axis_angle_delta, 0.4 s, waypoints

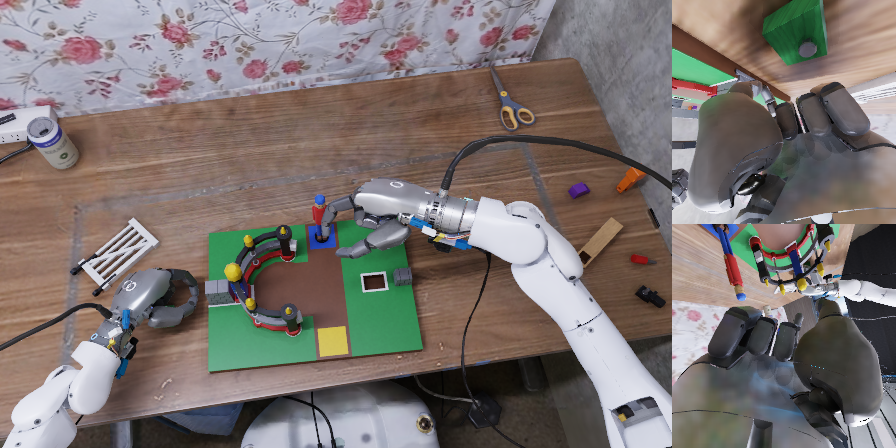R 467 -23 264, -17 65 -74, -91 -39 -13, 28, tips -67 -146 225, -64 -183 227, -24 -140 128, -9 -151 127, 10 -155 115. L 507 247 30, 5 -53 -85, 100 9 0, 0, tips -58 169 201, -59 174 202, -31 151 116, -11 156 108, 6 158 101. Camera 112 38 1037, 45 -8 -89, -17 -98 0

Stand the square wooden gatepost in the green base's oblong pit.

right position: -0.8 -11.8 -4.4; rotation: -0.89 -0.02 -0.45 26.3; gripper: 3.8; thumb: -0.1 0.2 0.0; index: -0.1 -0.4 0.1
left position: 0.0 0.0 0.0; rotation: -0.56 0.24 -0.79 0.1; thumb: 0.0 -0.1 0.0; index: 0.0 0.0 0.0; ring: 0.0 0.0 0.0; little: 0.0 0.0 0.0
